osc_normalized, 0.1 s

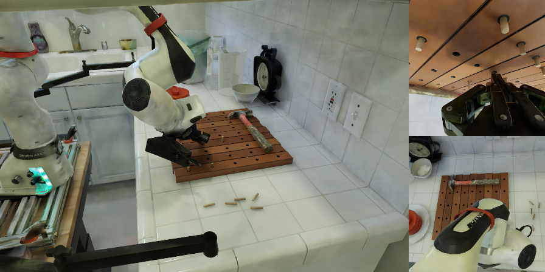R 495 -85 44, 50 49 -71, -70 71 0, 4. Camera 344 -796 500, 19 83 -52, 97 -23 0

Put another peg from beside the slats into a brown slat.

[-0.019, 0.000, -0.006, 0.000, 0.000, 0.000, 0.99]
